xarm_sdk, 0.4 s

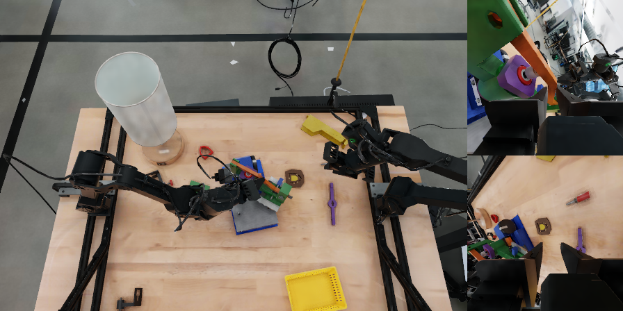R 87 -267 127, 8 48 -88, -22 -85 -48, 27. L 38 -48 158, 54 -81 -25, -23 -43 88, 12. Camera -271 15 1049, 40 1 -92, 1 -100 -1
right.set_servo_cartesian([86.8, -267.1, 127.2, -151.2, 2.2, -13.5])
right.set_gripper_position(292)
left.set_servo_cartesian([38.4, -47.6, 157.7, 106.0, -24.3, 27.0])
left.set_gripper_position(124)

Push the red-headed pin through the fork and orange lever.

right.set_servo_cartesian([105.1, -282.1, 108.2, -156.6, 9.8, -29.4])
right.set_gripper_position(289)
left.set_servo_cartesian([38.4, -47.5, 157.5, 106.1, -24.4, 26.8])
left.set_gripper_position(0)
